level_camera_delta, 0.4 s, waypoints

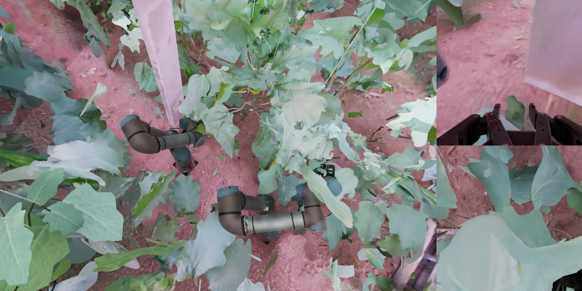R 604 1324 346, 33 86 38, -77 1 64, 88. L -276 1702 826, -57 82 8, 20 4 98, 52. Camera 1758, 0 92 38, 100 0 0

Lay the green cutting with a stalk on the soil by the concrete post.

L512485498
